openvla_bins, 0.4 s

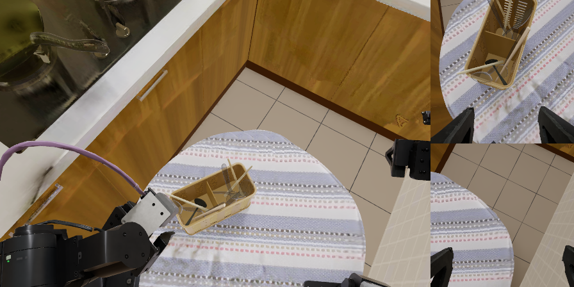R 392 27 591, 5 -6 100, 100 8 -5, 90. L -105 155 568, 45 -5 89, 70 64 -32, 50. Camera 854, 0 -40 -92

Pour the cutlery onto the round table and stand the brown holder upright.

128 128 128 128 128 128 255 144 137 136 134 141 152 142
